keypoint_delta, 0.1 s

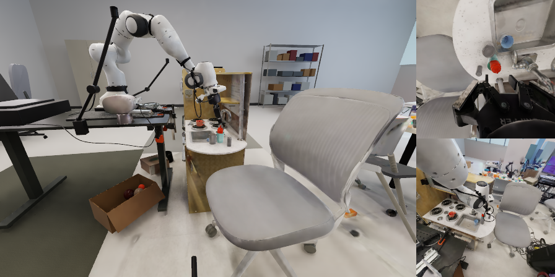R 71 260 997, 25 97 -1, 3 1 100, 57. Camera 468, 0 35 94, 100 0 0

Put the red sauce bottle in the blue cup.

R503503497501501506500500497
